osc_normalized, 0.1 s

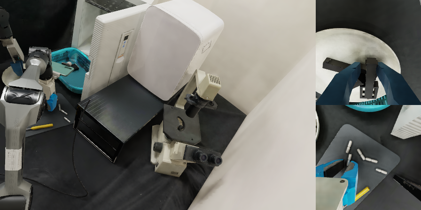R 337 34 12, 15 5 -99, 39 -92 1, 18. L 362 274 33, 16 -11 -98, 54 84 -1, 27. Camera -108 -560 879, 71 23 -67, 57 -75 35

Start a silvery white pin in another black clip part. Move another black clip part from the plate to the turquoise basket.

[0.000, 0.000, 0.000, 0.000, 0.000, 0.000, 0.77, 0.000, 0.000, 0.000, 0.000, 0.000, 0.000, 0.64]
